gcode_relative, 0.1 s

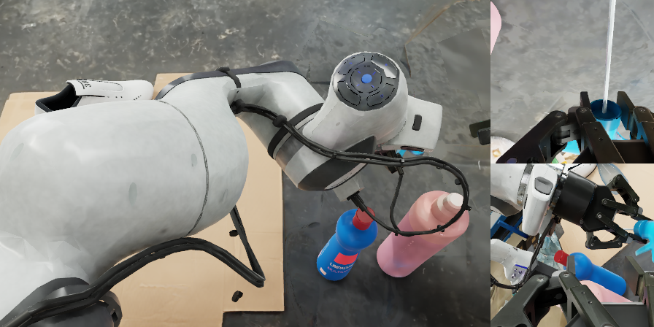R 442 -372 334, 1 91 -41, 64 -32 -70, 52. L 510 -269 202, 28 -35 -89, 91 40 13, 32. Camera 125 0 855, 49 -4 -87, -8 -100 0

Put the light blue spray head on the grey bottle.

T1 G91 G1 X7.9 Y12.9 Z0.6 A-0.8 B3.5 C0.4 S52.4
T2 G91 G1 X-3.4 Y2.7 Z13.1 A-2.0 B-2.7 C-1.0 S0.3
